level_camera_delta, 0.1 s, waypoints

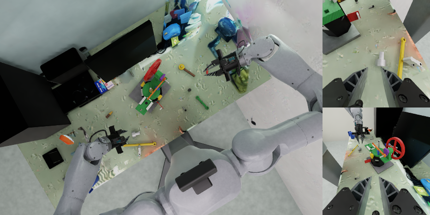R 205 905 197, -78 57 -25, -30 0 95, 14. L -182 1080 -96, 49 84 24, 33 8 -94, 27. Camera 1154, 0 100 4, 100 0 0

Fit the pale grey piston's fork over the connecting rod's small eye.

R501500500500499500499 L512520487499510505499
